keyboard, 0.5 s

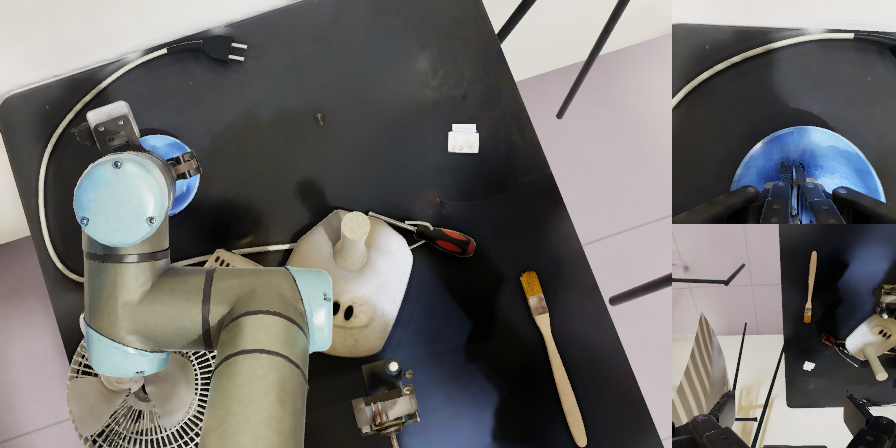R 333 538 30, -12 88 46, -96 1 -27, 88. L -224 945 271, -14 93 35, 93 0 37, 5. Camera 968, 0 98 22, 100 0 0

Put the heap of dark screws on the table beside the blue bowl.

L> d5 r39 s7 k12 l4 x5
